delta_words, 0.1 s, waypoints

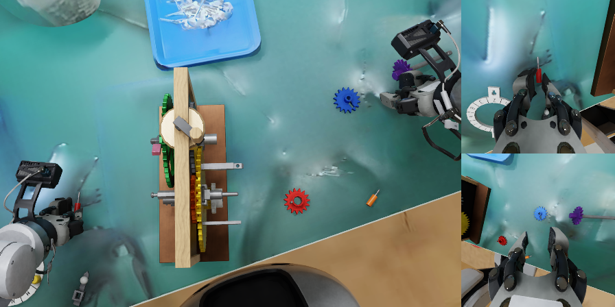R 287 802 254, -42 84 34, 84 22 49, 41. L -296 907 49, 16 92 36, 99 -13 -9, 9. Camera 946, 0 98 18, 100 0 0

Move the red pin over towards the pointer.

R down 1 near 1 tipaway 0 open 1 L right 1 down 14 tipaway 0 close 9
